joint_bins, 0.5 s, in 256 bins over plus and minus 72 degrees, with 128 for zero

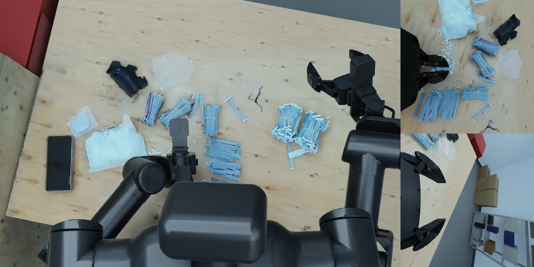R joints 10 -15 -16 -118 0 46 33, 482 -335 224, 79 22 -57, 27 -96 1, 105. L joints 4 20 -38 -103 71 45 65, 254 64 26, 26 0 -97, 0 -100 1, 10. Camera 87 19 1496, 16 -1 -99, -4 -100 0

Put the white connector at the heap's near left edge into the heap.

128 128 128 128 128 128 128 255 144 133 130 115 116 108 128 74
